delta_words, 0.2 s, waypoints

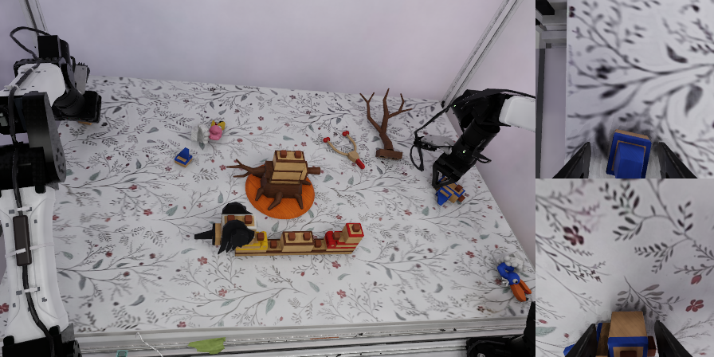R 558 670 604, 0 100 0, 74 0 67, 53. L -356 682 704, -3 87 50, 100 0 6, 59. Camera 699, 12 77 63, 99 -15 0

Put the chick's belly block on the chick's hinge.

R down 3 away 1 tipaway 0 open 1 L right 3 tipaway 0 close 1
